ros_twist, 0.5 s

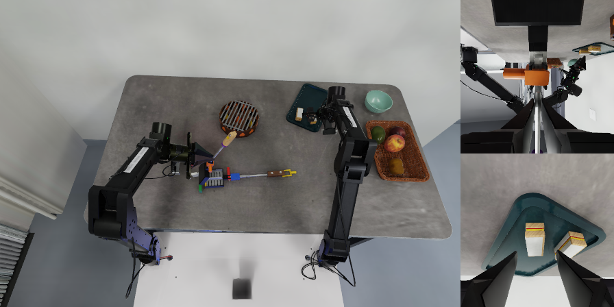R 597 -349 56, 51 4 -86, -7 100 0, 48. L 297 102 196, 7 -93 -36, 100 6 2, 6. Camera -126 47 979, 49 -1 -87, 1 -100 2

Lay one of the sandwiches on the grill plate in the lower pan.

right_twist: {linear: {x: 0.013, y: -0.003, z: -0.023}, angular: {x: 0.00, y: 0.01, z: 0.01}}
right_gripper: {position: 0.038}
left_twist: {linear: {x: 0.001, y: 0.001, z: 0.000}, angular: {x: 0.00, y: 0.00, z: 0.00}}
left_gripper: {position: 0.000}
